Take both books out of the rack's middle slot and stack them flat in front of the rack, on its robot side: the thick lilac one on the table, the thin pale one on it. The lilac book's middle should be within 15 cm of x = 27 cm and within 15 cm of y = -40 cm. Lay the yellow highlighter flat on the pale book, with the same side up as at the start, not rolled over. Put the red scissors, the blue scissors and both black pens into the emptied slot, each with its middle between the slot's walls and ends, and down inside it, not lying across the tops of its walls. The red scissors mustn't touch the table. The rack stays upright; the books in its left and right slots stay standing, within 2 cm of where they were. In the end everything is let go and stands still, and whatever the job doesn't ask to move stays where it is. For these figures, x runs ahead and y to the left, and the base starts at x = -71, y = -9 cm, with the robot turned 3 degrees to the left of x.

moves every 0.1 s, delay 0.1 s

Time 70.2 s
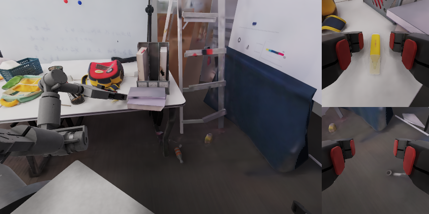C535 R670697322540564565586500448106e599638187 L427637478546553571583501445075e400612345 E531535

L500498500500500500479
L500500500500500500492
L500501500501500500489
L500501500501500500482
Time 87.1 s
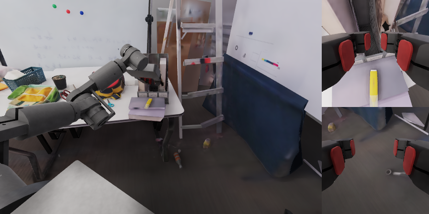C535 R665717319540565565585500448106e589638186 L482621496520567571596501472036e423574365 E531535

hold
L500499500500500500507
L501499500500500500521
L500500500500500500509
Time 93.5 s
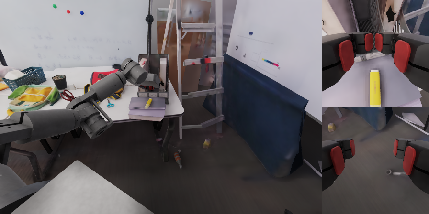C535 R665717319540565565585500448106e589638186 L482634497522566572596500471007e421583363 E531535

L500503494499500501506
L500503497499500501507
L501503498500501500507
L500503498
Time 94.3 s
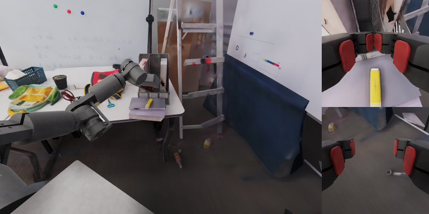C535 R665717319540565565585500448106e589638186 L482633496522565573596500471010e420585363 E531535

L500503498
L500503499
L500503499
L500503498500500500507
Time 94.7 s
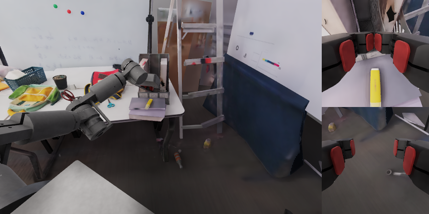C535 R665717319540565565585500448106e589638186 L481633496521566573596501471008e421584363 E531535

L502505496499501500507
L501502498499501500506
L500502498499500500507
L500502498
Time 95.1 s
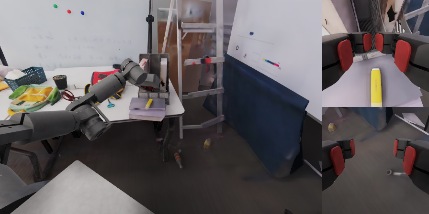C535 R665717319540565565585500448106e589638186 L481633496522565572596500471008e420585363 E531535

L501502498500500500505
L500503499500500500507
L500503499
L500502499
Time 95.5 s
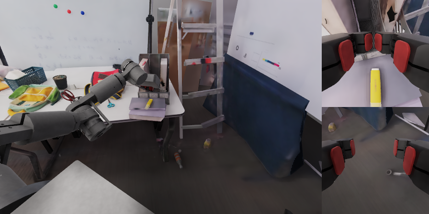C535 R665717319540565565585500448106e589638186 L482633496521565573596500472008e420585363 E531535

L500502499499501501505
L500503498499501501506
L500502498
L500502498
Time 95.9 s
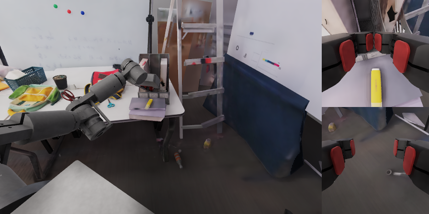C535 R665717319540565565585500448106e589638186 L482633496521566572596501471009e420584363 E531535

L499503499
L500503499499500500506
L500502498
L503504496e503504498
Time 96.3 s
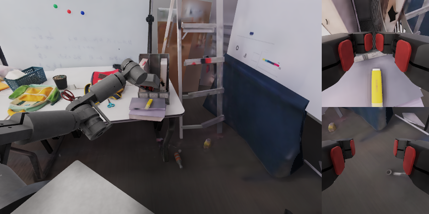C535 R665717319540565565585500448106e589638186 L481634496521566572596501471008e421584363 E531535

L501501498
L501502498500500500507
L500502499
L500502499
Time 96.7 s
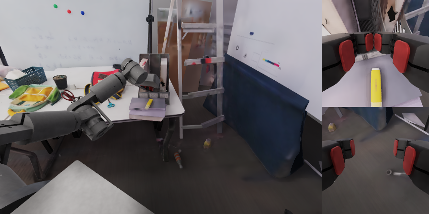C535 R665717319540565565585500448106e589638186 L481633496521566572596500471008e421585363 E531535

L500503499499500500507
L500502499
L500501499
L499502498
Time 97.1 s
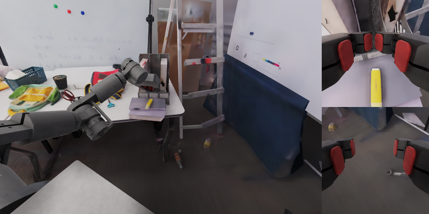C535 R665717319540565565585500448106e589638186 L481634496521566572596500472008e422585363 E531535

L500502498500501501505
L501502499500501501507
L501502499500500500507
L500502499
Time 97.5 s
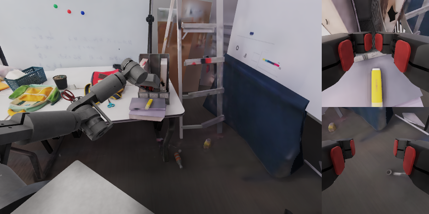C535 R665717319540565565585500448106e589638186 L481633496521566572596501471009e421585363 E531535

L499503499
L500502499
L501502498499500500507
L501502498499500500507
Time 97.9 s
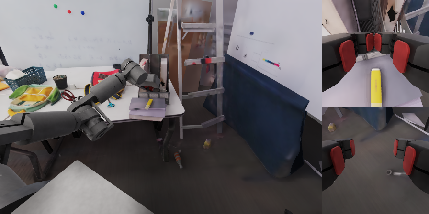C535 R665717319540565565585500448106e589638186 L481633496521566572596501471011e421585362 E531535

L500502499
L500502499
L500502499
L500502499500501500505
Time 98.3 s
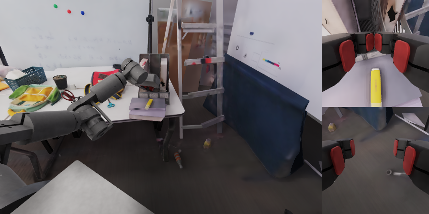C535 R665717319540565565585500448106e589638186 L482634496521566572596500472008e422585362 E531535

L500502498500501500507
L500503496499500501507
L500502495
L500502495
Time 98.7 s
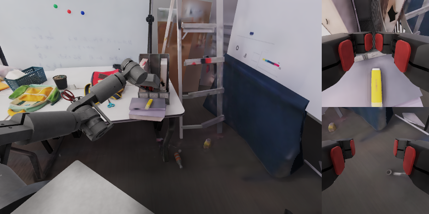C535 R665717319540565565585500448106e589638186 L481633495521566572596501471009e421585362 E531535

L500502495
L500502496
L500503497500500500507
L500498502500500500506
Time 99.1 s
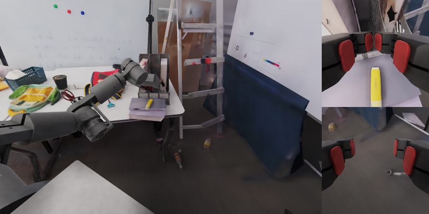C535 R665717319540565565585500448106e589638186 L482633494521566573596501471011e421586362 E531535

L500494506
L500486504499500500507
L501478501500500500510
L500475497500501500519
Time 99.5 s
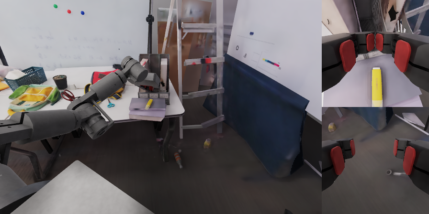C535 R665717319540565565585500448106e589638186 L481632494520567571596501472008e422583363 E531535

L499471493500500500519
L497470487500500500540
L494471484500500500540
L495478487500500500527
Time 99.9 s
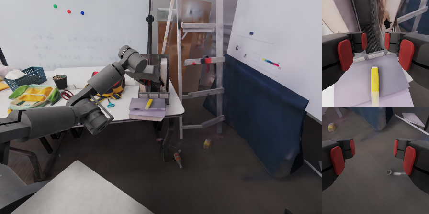C535 R665717319540565565585500448106e589638186 L481620490521567571596501471048e422579364 E531535

L496486490500500500540
L498492494500500500507
L499498498500500500517
hold
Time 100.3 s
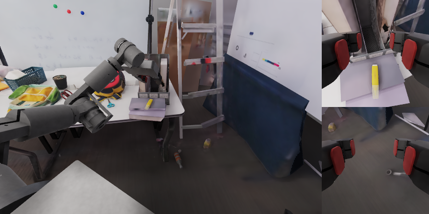C535 R665717319540565565585500448106e589638186 L480613487521567571596501471076e420578365 E531535

L500501500500500500514
hold
hold
L500500500500500500512
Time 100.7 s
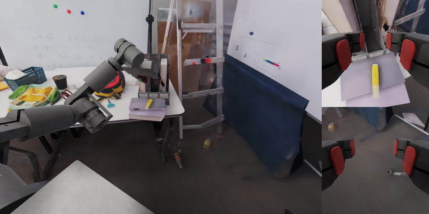C535 R665717319540565565585500448106e589638186 L479613487521567571596501471075e420578365 E531535

L500500500500500500506
hold
L500500500500500500511
L500500500500500500508
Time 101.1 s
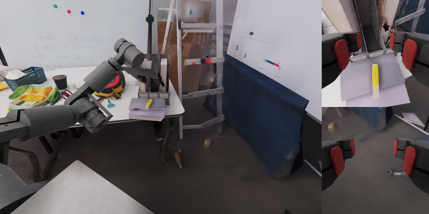C535 R665717319540565565585500448106e589638186 L479613487521567571596501471084e420578365 E531535

hold
L500499500500500500510
L500499500500500500511
hold
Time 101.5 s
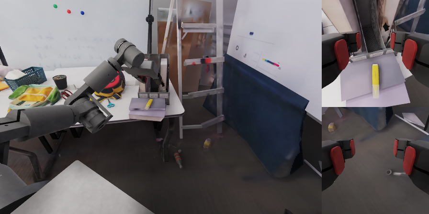C535 R665717319540565565585500448106e589638186 L479613487521567571596501471080e420578365 E531535

L500500500500500500508
L500500500500500500511
hold
L500499500500500500507
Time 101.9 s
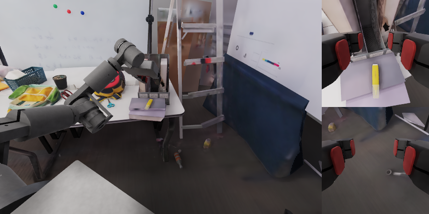C535 R665717319540565565585500448106e589638186 L479613487521567571596501471073e420578365 E531535

L500500500500500500511
hold
L500500500500500500505
L500499500500500500515
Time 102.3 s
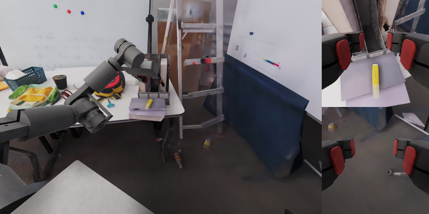C535 R665717319540565565585500448106e589638186 L479613487521567571596501471077e420578365 E531535

hold
hold
L500500500500500500512
L500500500500500500506
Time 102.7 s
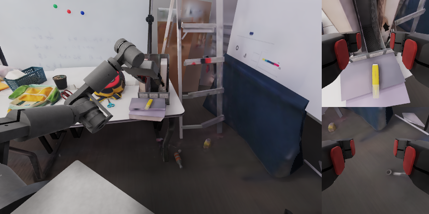C535 R665717319540565565585500448106e589638186 L479613487521567571596501471085e420578365 E531535

hold
L500500500500500500512
L500500500500500500509
hold
